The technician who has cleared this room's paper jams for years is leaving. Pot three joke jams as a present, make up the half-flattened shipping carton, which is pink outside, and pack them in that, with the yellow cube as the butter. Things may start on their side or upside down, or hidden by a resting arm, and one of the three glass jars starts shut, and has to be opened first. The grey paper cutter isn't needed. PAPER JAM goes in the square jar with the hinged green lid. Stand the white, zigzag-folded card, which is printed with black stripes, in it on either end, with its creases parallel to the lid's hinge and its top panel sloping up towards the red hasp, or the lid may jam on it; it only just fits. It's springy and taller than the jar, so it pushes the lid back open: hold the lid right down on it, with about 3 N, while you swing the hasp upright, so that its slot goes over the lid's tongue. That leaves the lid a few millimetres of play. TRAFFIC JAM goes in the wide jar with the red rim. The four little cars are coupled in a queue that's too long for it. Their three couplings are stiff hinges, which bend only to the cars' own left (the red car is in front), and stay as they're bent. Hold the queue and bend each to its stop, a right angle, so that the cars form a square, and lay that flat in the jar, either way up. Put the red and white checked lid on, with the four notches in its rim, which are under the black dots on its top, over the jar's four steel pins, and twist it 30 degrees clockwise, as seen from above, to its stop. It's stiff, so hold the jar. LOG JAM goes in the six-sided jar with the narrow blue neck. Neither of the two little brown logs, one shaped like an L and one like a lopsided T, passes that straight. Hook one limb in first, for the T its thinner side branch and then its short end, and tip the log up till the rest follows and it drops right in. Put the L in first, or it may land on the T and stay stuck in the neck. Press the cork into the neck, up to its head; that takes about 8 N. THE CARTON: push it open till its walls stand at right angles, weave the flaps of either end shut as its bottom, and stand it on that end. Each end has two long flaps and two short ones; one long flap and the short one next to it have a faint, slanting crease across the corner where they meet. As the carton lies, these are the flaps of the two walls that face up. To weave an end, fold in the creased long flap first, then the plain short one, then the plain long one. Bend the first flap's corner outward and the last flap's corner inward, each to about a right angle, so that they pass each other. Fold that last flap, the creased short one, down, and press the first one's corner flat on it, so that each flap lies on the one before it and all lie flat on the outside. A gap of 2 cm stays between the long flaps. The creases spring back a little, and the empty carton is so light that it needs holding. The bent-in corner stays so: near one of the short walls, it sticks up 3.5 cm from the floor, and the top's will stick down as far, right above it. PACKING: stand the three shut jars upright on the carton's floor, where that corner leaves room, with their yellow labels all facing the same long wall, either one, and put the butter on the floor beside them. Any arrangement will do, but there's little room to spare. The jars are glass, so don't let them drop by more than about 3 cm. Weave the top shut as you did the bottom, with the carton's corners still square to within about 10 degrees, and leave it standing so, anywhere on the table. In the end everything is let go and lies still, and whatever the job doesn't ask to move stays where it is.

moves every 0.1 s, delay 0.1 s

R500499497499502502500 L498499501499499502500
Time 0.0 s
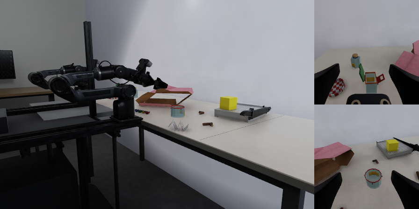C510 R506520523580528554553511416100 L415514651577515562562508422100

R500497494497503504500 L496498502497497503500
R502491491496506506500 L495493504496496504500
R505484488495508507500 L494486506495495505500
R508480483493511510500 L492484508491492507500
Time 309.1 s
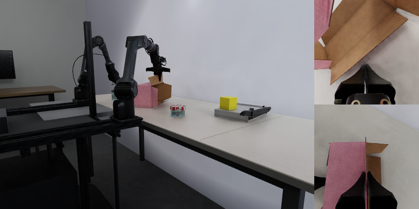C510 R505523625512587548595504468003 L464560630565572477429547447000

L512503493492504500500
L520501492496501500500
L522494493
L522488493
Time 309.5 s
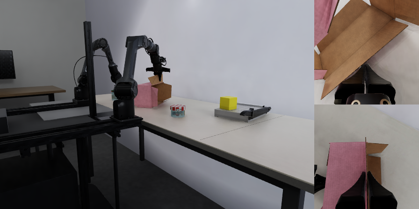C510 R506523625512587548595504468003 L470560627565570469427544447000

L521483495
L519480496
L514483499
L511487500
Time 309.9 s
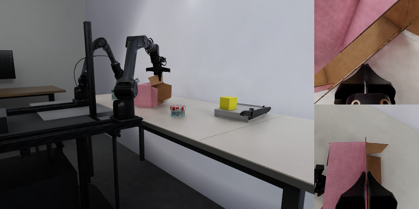C510 R506523625512587548595504468003 L475557624563571469427542446000

L511487500
L512487500
L510488500
R497500501 L508488501500500497500
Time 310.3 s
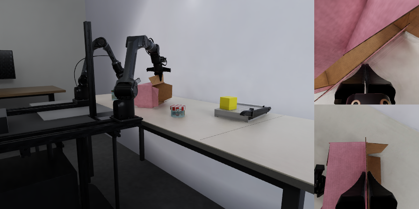C510 R507523625513587548595503468003 L477556624562572470426541446000

R496500501 L507489501500500497500
R496500501 L507489502500500496500
R496500501 L507489502500500496500
R496500501 L507489501500500496500
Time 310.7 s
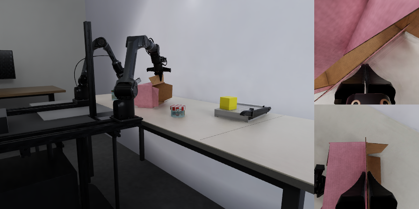C510 R507523625513587548595503468003 L477556624562572470426541446000

R496500501 L507489501500500496500
R497500501 L507489502500500496500
R497500501 L507489502500500496500
R497500501 L507489501500500496500
R497500501 L507489501500500496500
R497500501 L507489502500500496500
R497500501 L507489501500500496500
R497500500 L507488501500500496500
R497500500 L512482502498500491500
R497500501 L517475503497500485500
R497500500 L518475502496500481500
R498500500 L516480501494500480500
L509490501495499487500
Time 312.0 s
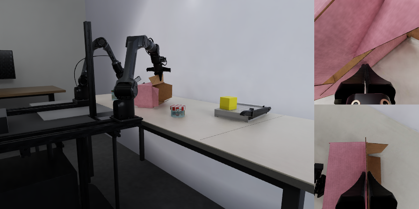C510 R507523625514587548595503468003 L480553624571563467432549446000

L506494501497499491500
R498501500 L503496501498499495500
R497501501 L501499500498499497500
R497501501 L501500500498499498500
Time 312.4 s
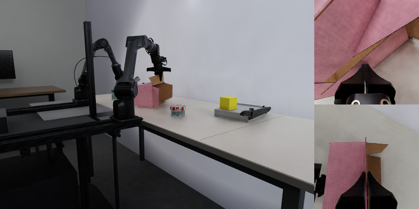C510 R507522625514587548595503468003 L481553623574559466434551445000

R497501500
R497501500
R497501501 L501498500
R497501501 L501498500
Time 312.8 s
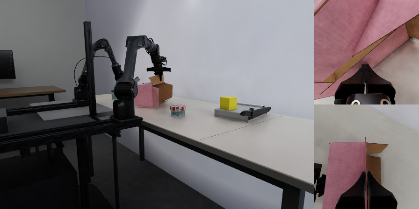C510 R507522625514587548595503468003 L481553623574558466435551444000

R497501500 L501498500
R497501500 L501498500
R497501500 L501498500
R497501501 L501498500
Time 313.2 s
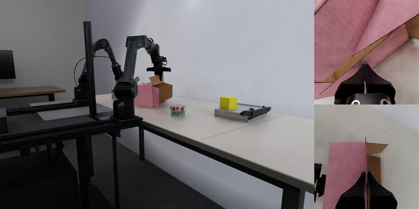C510 R507522625514587548595503468003 L481553623574558466435551444000

R497501500 L501498500
R498501500 L501498500
R498501500 L501498500
R497501500 L500498500
R497501500
R497501501
R497501500
R497501500 L493499503
R498501500 L486499506
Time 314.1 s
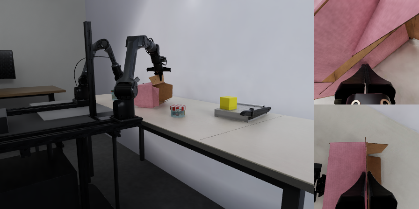C510 R507522625514587548595502468003 L481553623575557466435551443000

R498501500 L476499499498500501500
L467500491496500503500
R504501498 L461501483494499506500
R509501497 L458503479493498508500
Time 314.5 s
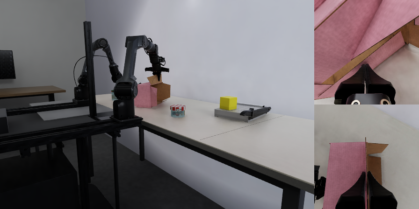C510 R503523626511587549595505469003 L473551620575554463436548440000

R511500497 L459504479492497509500
R511500496 L460504478492496510500
R511500496 L459504476491496510500
R512500497 L460504477492497510500
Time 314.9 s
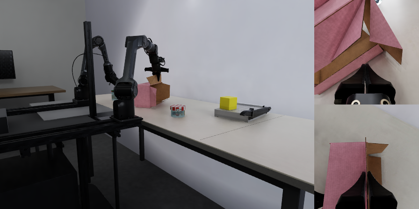C510 R503523626511587549595506469003 L462550612573555459435537433000

R512500496 L464504472492500509500
R512500496 L468504467493502508500
R512500497 L475504474495502507500
R511500496 L486504473496505506500
